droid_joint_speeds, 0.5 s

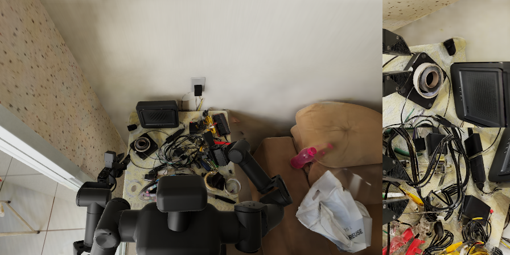R joints -28 -37 31 -114 -86 72 -39, 447 -93 52, 41 35 -84, 53 -84 -9, 30. L joints 29 21 28 -148 27 66 -13, 381 331 116, 79 -13 -60, -17 -99 0, 26. Camera -87 -43 1302, 48 2 -87, 3 -100 0

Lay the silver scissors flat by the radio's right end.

[0.00, 0.00, 0.00, 0.00, 0.00, 0.00, 0.00, 0.72, 0.12, -0.06, 0.09, -0.08, 0.00, -0.04, -0.03, 0.75]
